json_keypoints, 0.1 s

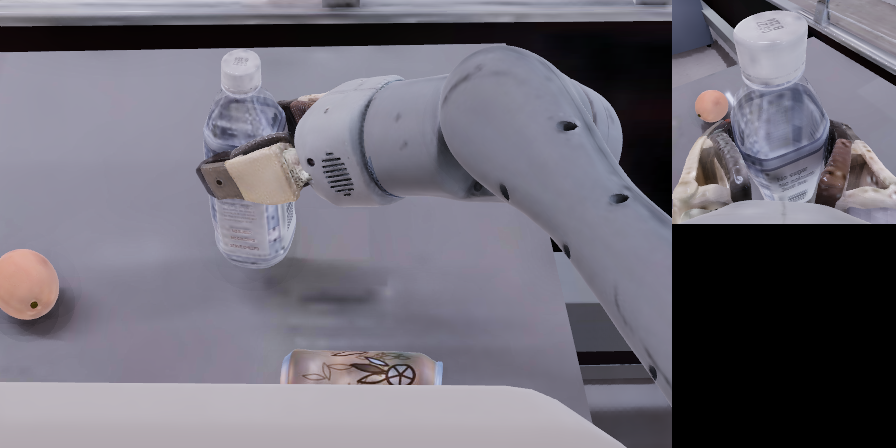R 624 22 145, 48 75 -47, 84 -54 0, 62. Camera -37 -54 715, 71 0 -70, 1 -100 0
{"arm": {"points": [566.5, -67.1, 201.3, 589.0, 44.6, 145.4, 658.3, 0.2, 145.3]}}

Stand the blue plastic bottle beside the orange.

{"arm": {"points": [557.4, -16.4, 201.8, 593.7, 85.5, 146.0, 629.1, 64.6, 145.9]}}
